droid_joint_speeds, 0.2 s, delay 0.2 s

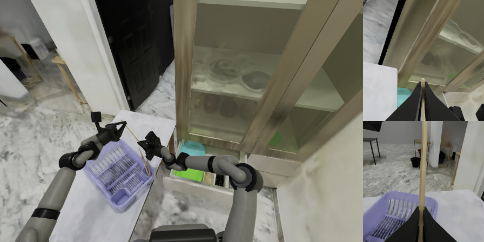R joints -117 23 -104 -105 114 -30 -2, 415 192 302, 47 88 -8, 88 -48 -1, 3. L joints -108 88 -82 -103 127 25 -19, 444 245 419, 81 -57 -15, -44 -75 48, 3. Camera -59 7 986, 67 -3 -74, -4 -100 0

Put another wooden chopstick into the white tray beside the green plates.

[-0.03, 0.17, -0.13, -0.10, 0.09, 0.05, 0.01, 1.00, -0.04, 0.19, 0.01, -0.06, -0.04, 0.12, -0.07, 0.64]
